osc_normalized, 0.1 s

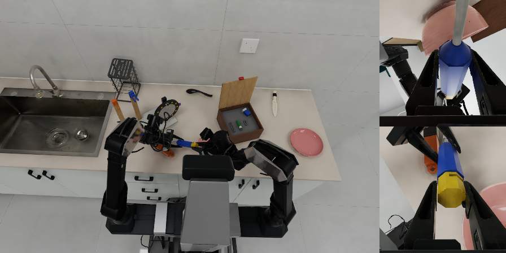R 287 14 144, 42 75 -51, 78 -59 -22, 26. L 328 88 98, 9 -84 -54, 89 -18 43, 29. Camera -172 47 1051, 53 0 -85, 2 -100 2

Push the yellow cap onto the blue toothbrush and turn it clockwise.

[-0.001, 0.003, -0.001, 0.000, 0.000, 0.000, 1.00, 0.000, 0.000, 0.000, 0.000, 0.000, 0.000, 1.00]
